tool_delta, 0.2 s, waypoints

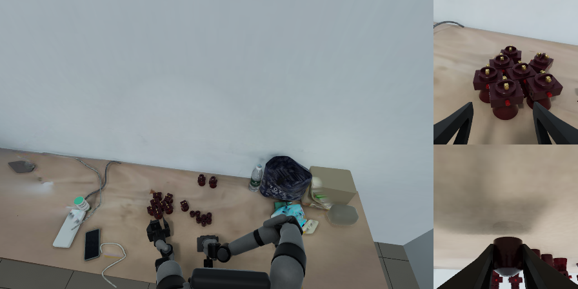R -29 1202 425, -2 85 53, -100 0 -4, 28. L -293 1163 509, -28 20 94, 96 0 29, 59. Camera 1240, 1 74 67, 100 -1 0

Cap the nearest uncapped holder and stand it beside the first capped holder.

R501501502500501500472 L500500500500500500501
